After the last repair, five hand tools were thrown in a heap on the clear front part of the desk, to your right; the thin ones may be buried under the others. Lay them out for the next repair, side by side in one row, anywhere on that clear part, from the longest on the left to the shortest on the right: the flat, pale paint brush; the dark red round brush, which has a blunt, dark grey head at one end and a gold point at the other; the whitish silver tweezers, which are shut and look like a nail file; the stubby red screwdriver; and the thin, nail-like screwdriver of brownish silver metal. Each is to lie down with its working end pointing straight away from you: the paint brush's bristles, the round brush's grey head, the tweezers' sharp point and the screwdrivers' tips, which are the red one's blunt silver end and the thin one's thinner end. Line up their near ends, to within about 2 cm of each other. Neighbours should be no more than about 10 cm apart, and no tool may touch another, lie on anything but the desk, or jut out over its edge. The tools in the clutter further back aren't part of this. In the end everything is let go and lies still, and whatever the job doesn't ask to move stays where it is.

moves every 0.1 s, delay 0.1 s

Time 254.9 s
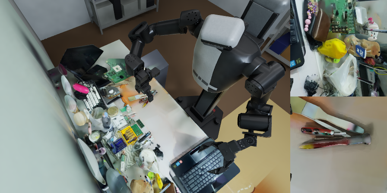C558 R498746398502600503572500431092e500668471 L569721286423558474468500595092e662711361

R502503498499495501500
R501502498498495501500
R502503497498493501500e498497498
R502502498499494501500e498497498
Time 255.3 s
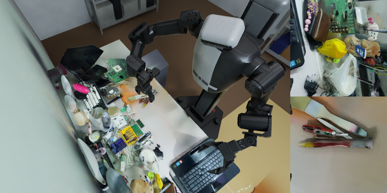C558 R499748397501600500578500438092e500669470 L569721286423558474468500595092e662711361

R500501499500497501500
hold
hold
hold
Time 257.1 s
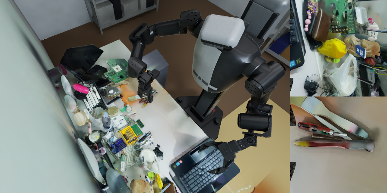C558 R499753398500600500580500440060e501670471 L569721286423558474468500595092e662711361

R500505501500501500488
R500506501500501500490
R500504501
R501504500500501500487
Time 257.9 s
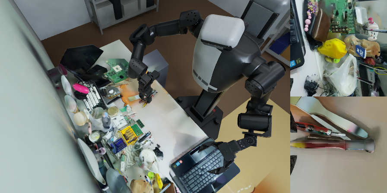C558 R500757399500600500579501439037e502672471 L569721286423558474468500595092e662711361

R500505500500501500487
R500506500500501500490
R501504500
R500504500
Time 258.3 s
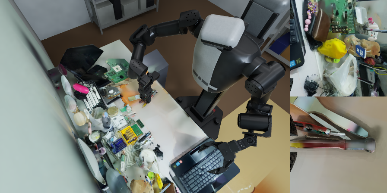C558 R500759399500600500579500439026e502672471 L569721286423558474468500595092e662711361

R500505500
R501506500
R501505500
R500505500
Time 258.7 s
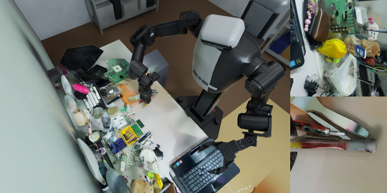C558 R500761399500600500579500439025e502673470 L569721286423558474468500595092e662711361

R500505499
R500506499
R500506500
R500505501
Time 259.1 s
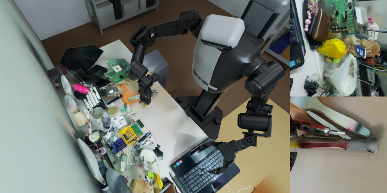C558 R499763399500600500579500439025e503674470 L569721286423558474468500595092e662711361

R501505500
R501505499
R501506499
R500505500
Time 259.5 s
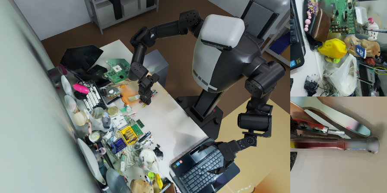C558 R500765399500600500579500439025e503675470 L569721286423558474468500595092e662711361

R500503500
R500502500
R501503500
R501503500
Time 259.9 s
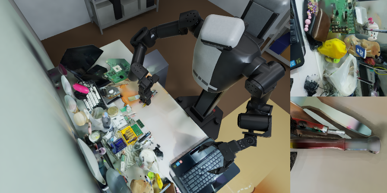C558 R499766399500600500579500439025e503675469 L569721286423558474468500595092e662711361

R500503500
R500503500
R500503500
R501502500
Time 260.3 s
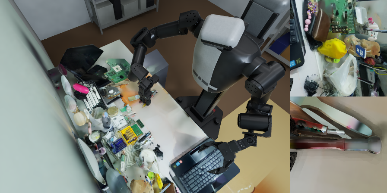C558 R499767399500600500579500438025e503676469 L569721286423558474468500595092e662711361

R501502500
R501503500
R500500500
hold
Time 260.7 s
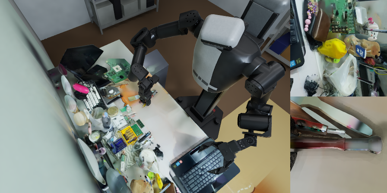C558 R499768399500600500579500439025e504676469 L569721286423558474468500595092e662711361

hold
hold
R500500500500500500475
R500500500500500500475
R500500500500500500482
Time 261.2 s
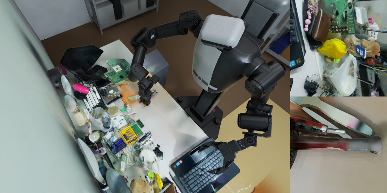C558 R499768399500600500579500439018e503676469 L569721286423558474468500595092e662711361

R500500500500500500482
R500500500500500500482
R500494500
R500488500
R498478499
R498472499
